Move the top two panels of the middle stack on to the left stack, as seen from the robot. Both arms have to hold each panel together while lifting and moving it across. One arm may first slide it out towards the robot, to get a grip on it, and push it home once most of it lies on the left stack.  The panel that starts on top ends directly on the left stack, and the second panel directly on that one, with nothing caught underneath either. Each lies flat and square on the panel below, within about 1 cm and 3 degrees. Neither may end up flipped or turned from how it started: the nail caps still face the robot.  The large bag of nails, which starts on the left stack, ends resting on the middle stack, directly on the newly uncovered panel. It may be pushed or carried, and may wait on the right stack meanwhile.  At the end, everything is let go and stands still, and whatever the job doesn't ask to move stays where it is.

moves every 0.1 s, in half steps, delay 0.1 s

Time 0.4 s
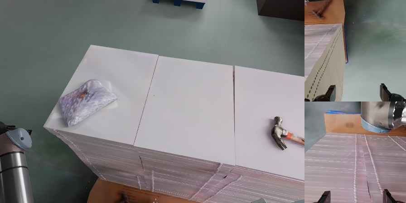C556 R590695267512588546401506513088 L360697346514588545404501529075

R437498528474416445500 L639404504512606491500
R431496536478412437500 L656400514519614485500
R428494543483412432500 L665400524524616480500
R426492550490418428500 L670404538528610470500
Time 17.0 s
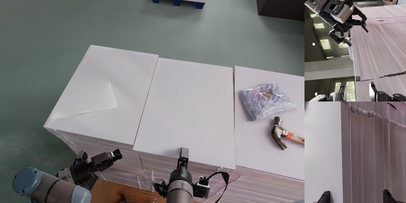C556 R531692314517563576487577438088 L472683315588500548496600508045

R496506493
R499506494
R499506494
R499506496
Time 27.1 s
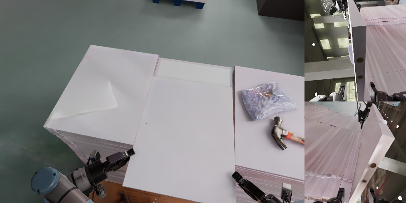C556 R575682297432500574477405479044 L485682316588500548496600508045

R475500508500502500460 L524502496500500500460
R484500504500502500460 L514502497500500500460
R490500502500500500460 L508500498500500500460
R494500501
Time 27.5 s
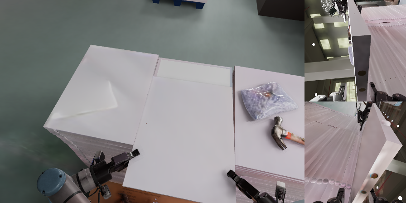C556 R571682298433500574477405479038 L489682315588500548496600508039

R496500501500500500468 L502500500500500500467
R498500500500500500480 L500500500500502500481
R498500500500500500480 L502500500500502500486
R498500500500500500480 L501500498500502500486
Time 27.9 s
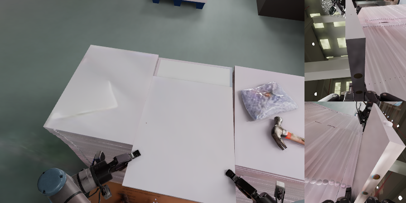C556 R570682299433500574477405479020 L489683315588500548496600507015

L501498498500502500486
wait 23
R502496500 L503496497
R506494499 L507492496
R510482498 L511480495
R514472497 L517466494
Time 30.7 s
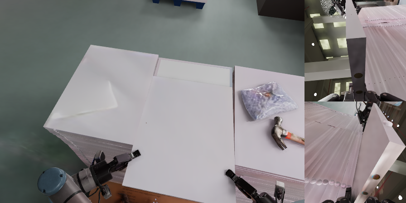C556 R570682299433500574477405479020 L489683315588500548496600507015

R511458495 L513450495
R507448496 L511438495
R494446500 L496436499
R482450502 L484440502
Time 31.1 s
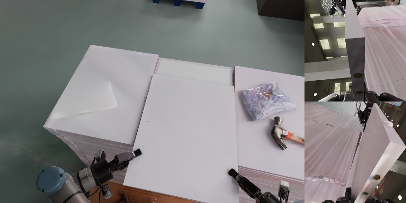C556 R572677298433500574477405479020 L491678315588501548495600507015

R455462509 L457454509
R429472514 L433466513
R406484520 L408478519
R388490522 L390486523
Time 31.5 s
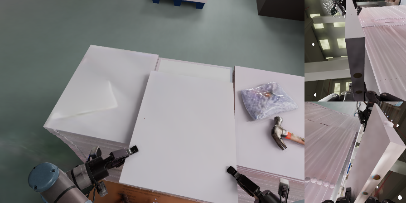C556 R567673299433500574477405479020 L487673316588501548495600507014

R376496525 L378492524
R370498524 L372494526
R366498525 L369494527
R366498525 L368494525503502497490
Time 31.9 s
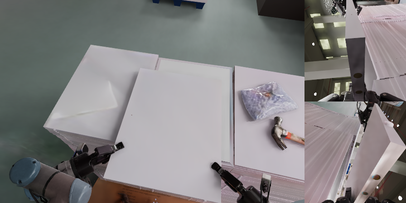C556 R554672302433500574477405479020 L473672319588501548495600507014

R364498526 L366494525505502497490
R364500524 L366494525505502495490
R364500524 L366496525505502495490
R364500524 L366496525
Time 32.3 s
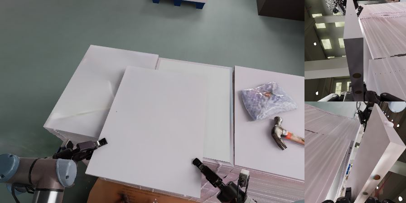C556 R538672306433500574477405479020 L457671323588499548497600508015

R364500524 L366498525
R364500524 L366498525
R364498524 L366498525501500504490
R364498524 L366500525
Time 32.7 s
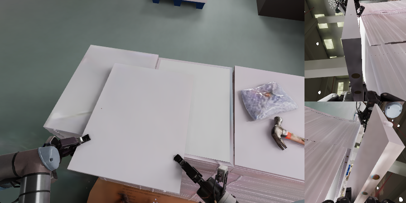C556 R524672309433500574477405479020 L443671326588497547499600508016

R364496524 L366500525498500507490
R364496524 L366500525498500507490
R364496524 L364500526498500507490
R364496526 L364500526498500507490
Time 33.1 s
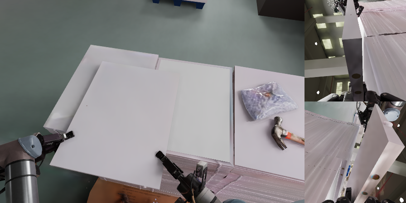C556 R506672313433500574478405480020 L425671330588499547497600508015

R364496526 L364502526498500507490
R364498526 L365502528
R372502524 L372506526
R380506524502502500490 L380510524
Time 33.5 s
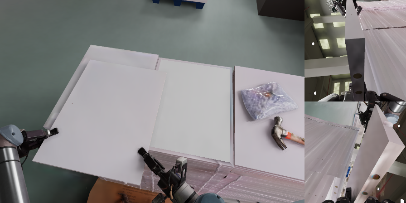C556 R490673316433500574477405480020 L409671333588502547494600507015

R402512519 L402518521
R423516515 L423522515500500502490
R449522511 L449528509
R471524507 L470530505
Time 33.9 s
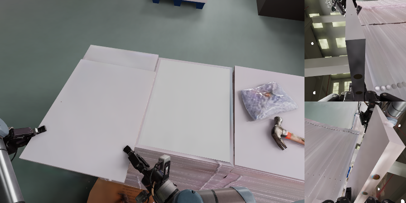C556 R477675318433501575477405481020 L397673336588503547494600506014

R484524504 L484530502
R493526504 L492530500
R497522503 L496528499
R499518502 L498524499
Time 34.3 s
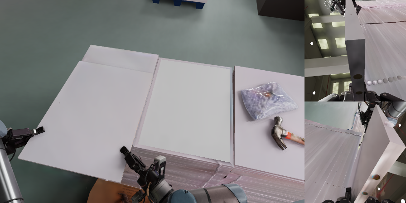C556 R475678319434501575477405480020 L394677336588503547493600506015

R499512502 L498518499
R499508502 L498512499
R499504502 L498506499
hold
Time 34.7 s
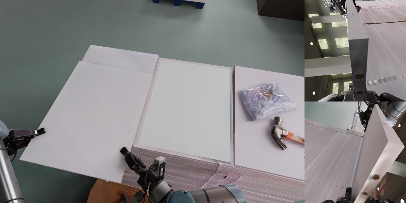C556 R475680319434500575477405480020 L394679336588503547493600506015

hold
hold
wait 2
R500498500502500500525 L502500500500500500514
R502498500502500500525 L502500500500500500512
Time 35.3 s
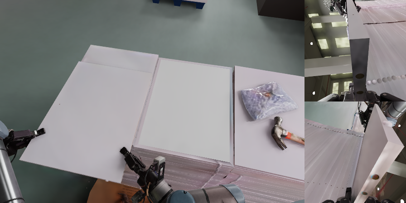C556 R474680319434500575477405480020 L394679336588503547493600506015

R502498500500500500525 L502500500500500500512
R502498500500500500525 L502500500500500500512
R502500500500500500518 L500498502500500500509
hold
